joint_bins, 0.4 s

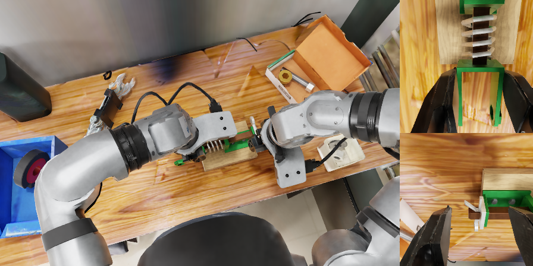R joints -120 -76 128 -26 -22 -23 41, 232 -161 80, 16 0 -99, -1 100 0, 53. L joints -102 26 -90 5 -66 62 -26, 263 -30 50, -1 -24 -97, -100 0 1, 38. Camera 87 15 698, 30 -8 -95, -27 -96 0

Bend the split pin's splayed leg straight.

136 138 128 134 125 134 123 170 128 128 128 128 128 128 128 0
